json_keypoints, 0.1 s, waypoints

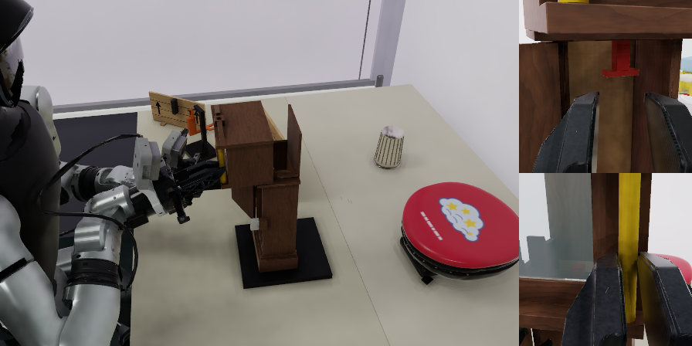R 300 -31 252, 95 17 25, 18 -98 0, 8. L 324 36 185, 89 -36 28, -38 -93 -1, 21. Camera 280 -577 679, 12 77 -63, 99 -16 -1
{"right": {"points": [185.6, -51.0, 222.1, 297.4, -16.6, 252.4, 302.4, -44.5, 252.4]}, "left": {"points": [217.7, 79.9, 151.5, 316.7, 17.4, 185.1, 332.0, 55.0, 185.4]}}

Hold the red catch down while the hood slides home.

{"right": {"points": [194.0, -52.3, 222.1, 306.8, -22.2, 251.5, 310.3, -41.9, 251.4]}, "left": {"points": [223.9, 76.7, 155.0, 323.1, 13.8, 187.0, 338.8, 52.3, 187.2]}}
